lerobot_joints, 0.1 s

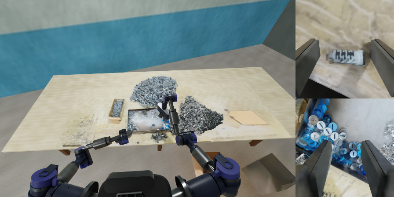R joints 153 -90 -77 -51 -10 112 -116, 634 -230 119, 1 0 -100, 85 53 1, 28. L joints 42 81 -26 -87 -32 104 -103, 479 164 20, 23 13 -96, 45 -90 -2, 50. Camera -100 -60 1252, 67 -2 -75, -6 -100 -2
{"right_j1.pos": 153.4, "right_j2.pos": -90.2, "right_j3.pos": -77.1, "right_j4.pos": -50.6, "right_j5.pos": -10.4, "right_j6.pos": 112.1, "right_j7.pos": -116.4, "right_grip.pos": 32, "left_j1.pos": 42.2, "left_j2.pos": 80.9, "left_j3.pos": -25.9, "left_j4.pos": -86.5, "left_j5.pos": -32.2, "left_j6.pos": 103.5, "left_j7.pos": -102.5, "left_grip.pos": 56}

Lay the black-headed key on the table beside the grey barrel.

{"right_j1.pos": 153.7, "right_j2.pos": -90.3, "right_j3.pos": -77.1, "right_j4.pos": -50.0, "right_j5.pos": -10.3, "right_j6.pos": 112.0, "right_j7.pos": -116.7, "right_grip.pos": 31, "left_j1.pos": 42.0, "left_j2.pos": 81.0, "left_j3.pos": -25.9, "left_j4.pos": -86.6, "left_j5.pos": -32.2, "left_j6.pos": 103.9, "left_j7.pos": -102.6, "left_grip.pos": 55}
